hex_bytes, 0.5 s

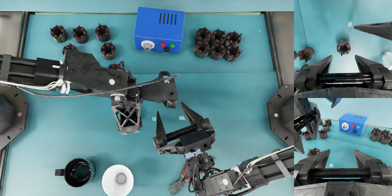R 67 586 131, -33 24 91, 94 -1 34, 64. L -49 594 138, 2 100 1, 16 0 -99, 63. Camera 677, 0 96 28, 100 0 0

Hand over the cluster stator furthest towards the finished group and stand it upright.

8008008008008008000007FF803830800800800001
